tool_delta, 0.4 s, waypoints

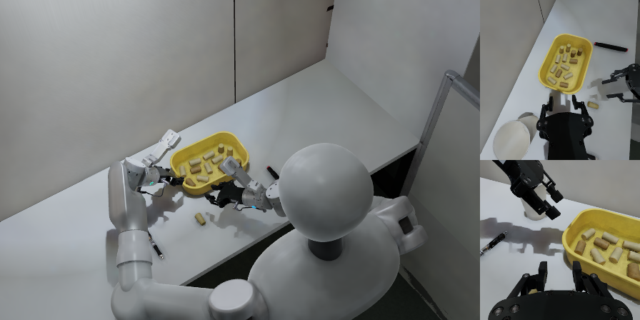R -82 1585 1030, -77 48 42, 48 0 88, 31. L -206 1571 1083, 36 76 53, 83 0 -56, 49. Camera 1695, 0 81 59, 100 0 0

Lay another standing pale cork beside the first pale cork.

R529599531500449501501 L500500500500500500499
